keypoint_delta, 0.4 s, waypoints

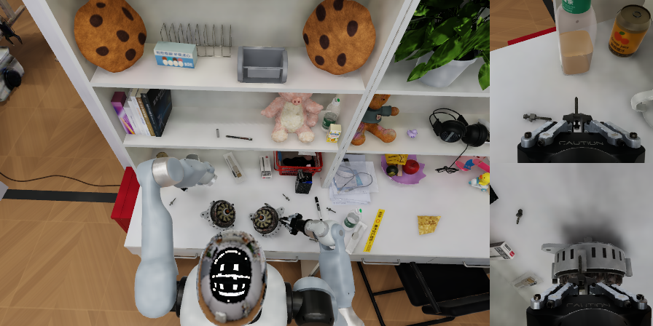R 175 1238 540, -51 71 49, -37 33 -87, 10. L -318 1304 748, -50 83 24, 43 0 90, 10. Camera 1368, 1 82 57, 100 -1 0

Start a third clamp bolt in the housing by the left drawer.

R496492499496503491504497508 L531461484536525466545524484
